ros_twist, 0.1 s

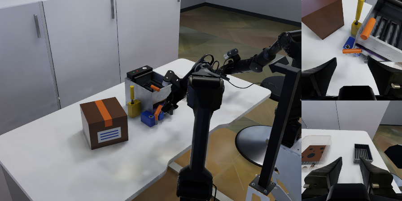R 413 -397 101, 89 -4 -46, -2 -100 5, 44. L 353 32 115, 54 22 -81, 46 -89 7, 81. Camera -366 801 762, 63 -58 -52, -68 -73 0

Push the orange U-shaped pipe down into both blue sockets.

right_twist: {linear: {x: -0.031, y: -0.040, z: -0.019}, angular: {x: 0.04, y: 0.13, z: 0.00}}
right_gripper: {position: 0.045}
left_twist: {linear: {x: 0.000, y: 0.000, z: 0.000}, angular: {x: 0.00, y: 0.00, z: 0.00}}
left_gripper: {position: 0.082}
